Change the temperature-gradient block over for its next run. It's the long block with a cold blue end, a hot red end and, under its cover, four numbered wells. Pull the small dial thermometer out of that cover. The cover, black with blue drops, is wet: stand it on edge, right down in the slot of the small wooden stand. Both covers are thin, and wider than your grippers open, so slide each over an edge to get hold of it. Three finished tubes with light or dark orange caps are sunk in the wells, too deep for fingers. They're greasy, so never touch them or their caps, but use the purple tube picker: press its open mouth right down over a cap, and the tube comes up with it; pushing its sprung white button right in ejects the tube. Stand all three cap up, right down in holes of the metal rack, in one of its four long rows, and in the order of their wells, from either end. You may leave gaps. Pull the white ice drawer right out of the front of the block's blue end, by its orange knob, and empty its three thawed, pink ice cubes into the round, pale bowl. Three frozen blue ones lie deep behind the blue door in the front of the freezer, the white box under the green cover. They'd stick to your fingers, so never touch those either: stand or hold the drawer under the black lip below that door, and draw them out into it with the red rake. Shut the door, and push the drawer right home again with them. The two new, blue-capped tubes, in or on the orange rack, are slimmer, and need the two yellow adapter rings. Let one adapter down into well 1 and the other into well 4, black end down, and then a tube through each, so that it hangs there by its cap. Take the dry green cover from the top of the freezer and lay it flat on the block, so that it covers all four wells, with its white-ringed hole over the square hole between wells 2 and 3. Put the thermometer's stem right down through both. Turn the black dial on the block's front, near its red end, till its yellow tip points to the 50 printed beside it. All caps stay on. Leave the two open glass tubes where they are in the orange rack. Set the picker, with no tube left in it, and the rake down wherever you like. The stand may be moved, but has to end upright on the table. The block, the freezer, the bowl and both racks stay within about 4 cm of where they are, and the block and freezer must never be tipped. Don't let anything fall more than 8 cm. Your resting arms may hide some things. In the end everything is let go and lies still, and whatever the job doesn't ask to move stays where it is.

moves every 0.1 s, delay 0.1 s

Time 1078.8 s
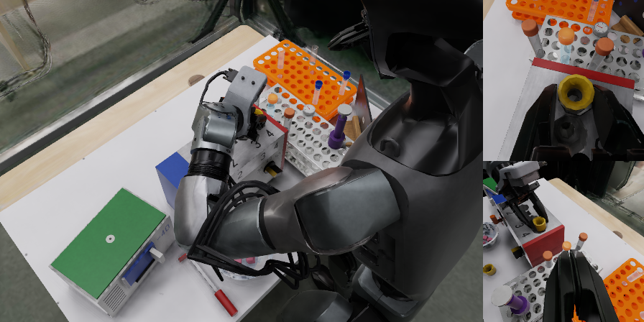C557 R542630394410541485485502599000e615614370 L507656377543564564584498446030e489627305

L502503499
L502503499
L502503499
L502502499
hold
hold
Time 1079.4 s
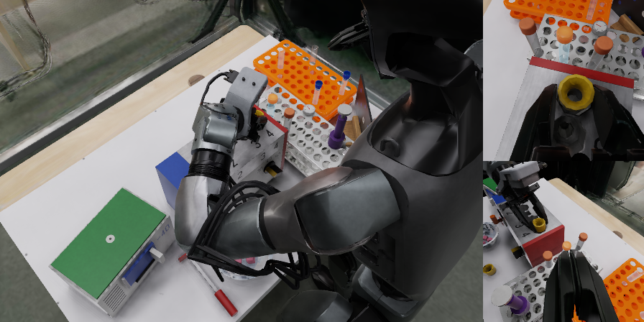C557 R542630394410541485485502599000e615614370 L507657377543564563584498445030e489627305

L501500500500501500514
L501500500500501500514
L500500500500500500509
hold
hold
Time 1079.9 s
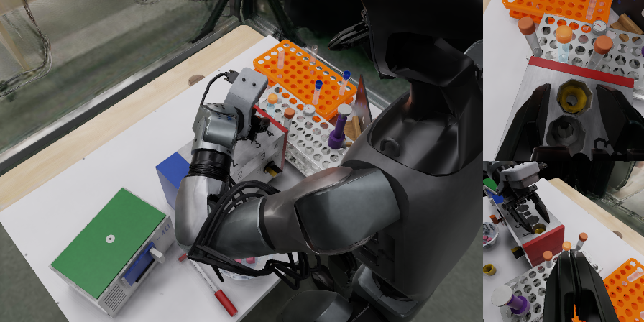C557 R542630394410541485485502599000e615614370 L507657377543565563583498445043e489627305

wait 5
L498486497
L496473494
L501468484499501500500
L508471475497501500500
L514483466496502502500
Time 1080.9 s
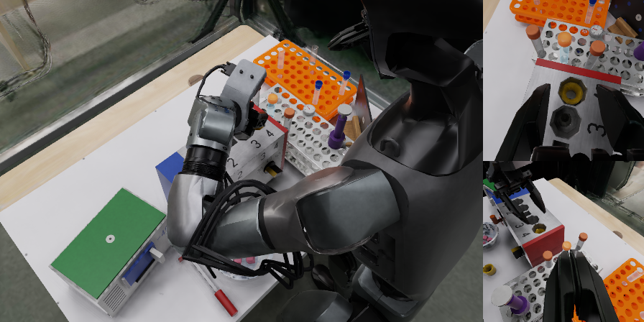C557 R542630394410541485485502599000e615614370 L506650374542566563584499445043e487624303

L518493462494503502500
L519500462494504502500
L518507464494504503500
L517514464494504504500
L517517466494504504500
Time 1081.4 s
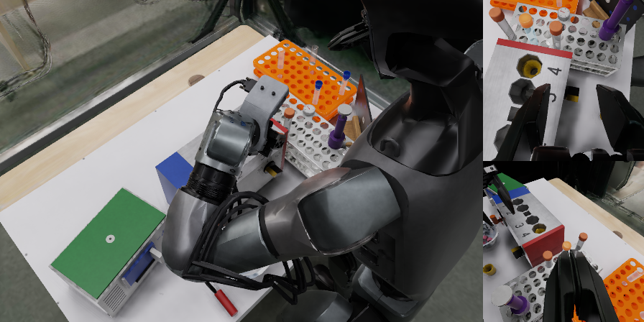C557 R542630394410541485485502599000e615614370 L514648359542572555581497441043e486624296

L515523470495504504500
L513528473495504504500e501496478
L512532475496504504500e501494478
L513533477497503503500
L514535479497503502500
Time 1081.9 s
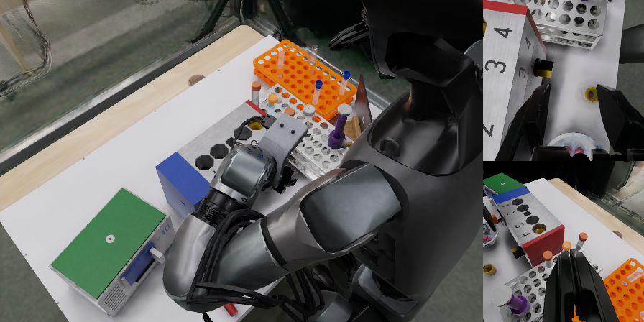C557 R542630394410541485485502599000e615614370 L520659346540578547578498438043e488624288

L510534482498502503500
L506524487498502503500
L505522488498501502500
L504520489498500502500
L504521488
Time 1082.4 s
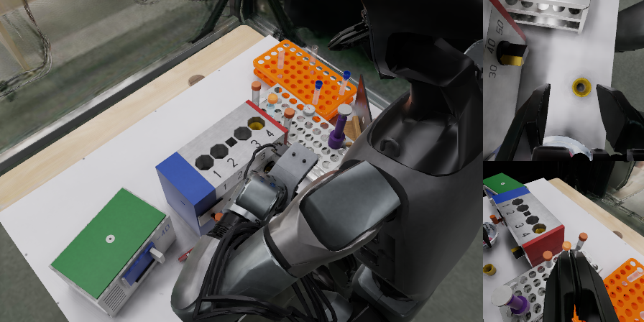C557 R542630394410541485485502599000e615614370 L523670341539581545577499436043e491626282

L504517490
L504515491498500501500
L503513491
L504512491
L504511492498501501500
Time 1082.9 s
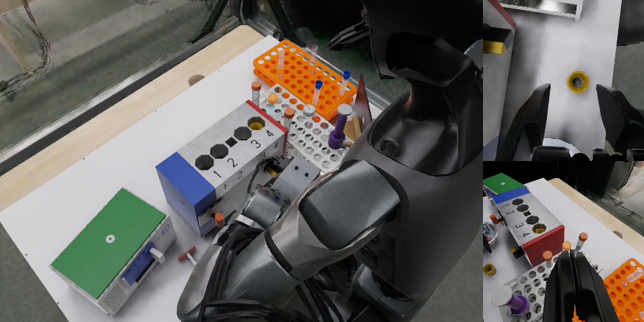C557 R542630394410541485485502599000e615614370 L524675338537582545577500437043e492627280

L504511492
L504510492
L503508493
L503505494
L503504494
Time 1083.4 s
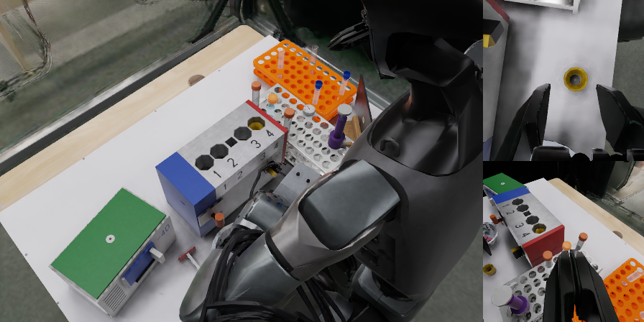C557 R542630394410541485485502599000e615614370 L525678337535582544577501436043e493627280

L503503494
L503503494
L503503494
L503503494
L503503494
L503503494
L503503494
L503503494
L502502496
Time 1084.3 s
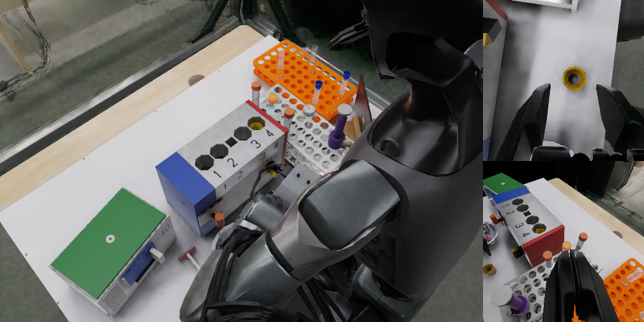C557 R542630394410541485485502599000e615614370 L525679336536583544577500436043e493627280

L501501498
L501501498
L501501498
L501501498
L502501498
L501501498
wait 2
L503509501
L504517503
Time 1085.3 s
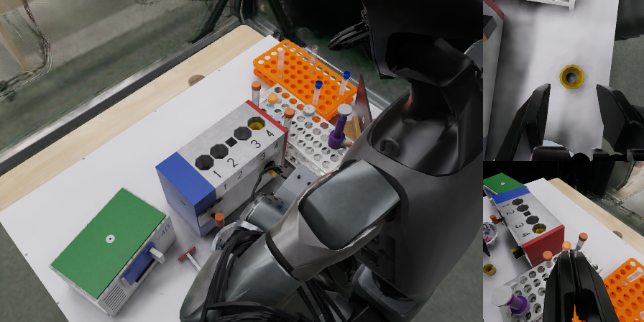C557 R542630394410541485485502599000e615614370 L525679336536583543577500436043e493627280

L504519503
L503517503
L503514503
L502512503
L501508502
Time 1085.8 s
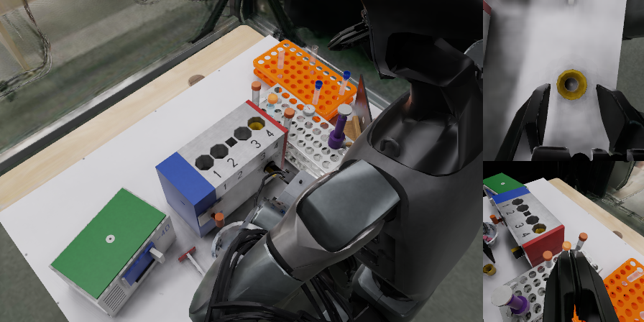C557 R542630394410541485485502599000e615614370 L527686337536583543577499436043e495631281

L502507502
L503507503
L503507504
L502507503
L501504502
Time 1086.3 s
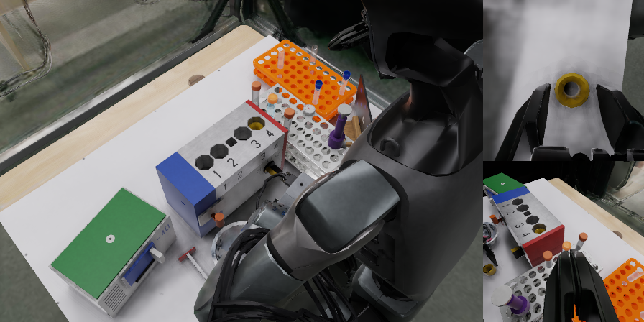C557 R542630394410541485485502599000e615614370 L528689338536583543577499436043e496632282

L501502502
L501500501
hold
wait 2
L500500501500500500494
L500500501500500500494
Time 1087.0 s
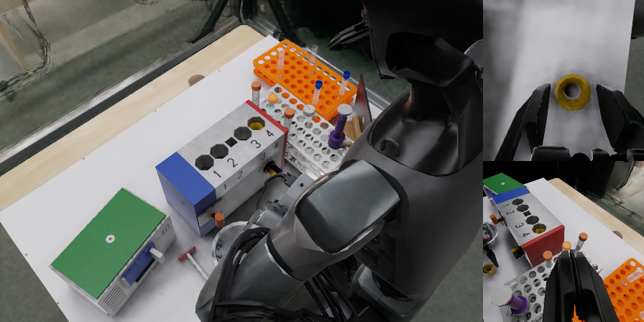C557 R542630394410541485485502599000e615614370 L528690338536583543577499436042e497633283

L500500501500500500488
L500500501500500500488
L500500501500500500488
L500500500500500500488
L501500499500500500494
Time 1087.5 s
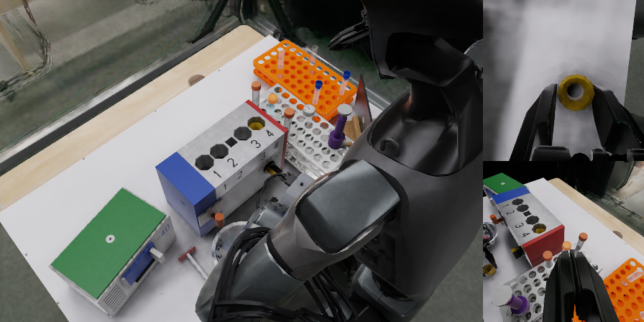C557 R542630394410541485485502599000e615614370 L528690339536583543577500436030e497633283

L501500499500500500494
L500486500500500500494
L500472500500500500504
L492456501500500498500
L486449502499500496500
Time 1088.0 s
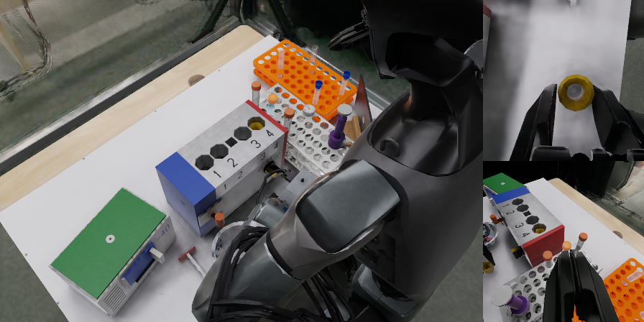C557 R542630394410541485485502599000e615614370 L527684339535583543577501436030e495631283

L478445502499500495500
L476443505500499495500
L472443506500498496500
L470443509501498497500
L465447511500497499500
